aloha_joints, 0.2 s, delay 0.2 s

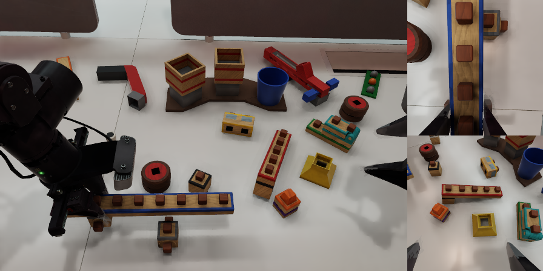R joints -14 67 46 -48 -49 -64, 259 -233 143, 39 68 -62, 86 -50 -2, 88. L joints -16 74 48 -55 18 71, 205 187 75, 1 -34 -94, -100 -3 0, 31. Camera -74 40 533, 68 -2 -74, 0 -100 2
[-0.284, 1.294, 0.838, -0.956, 0.306, 1.233, 0.36, -0.242, 1.165, 0.803, -0.831, -0.862, -1.113, 1.00]

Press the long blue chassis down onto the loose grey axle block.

[-0.237, 1.236, 0.774, -0.976, 0.314, 1.292, 0.00, -0.242, 1.165, 0.803, -0.831, -0.862, -1.113, 1.00]
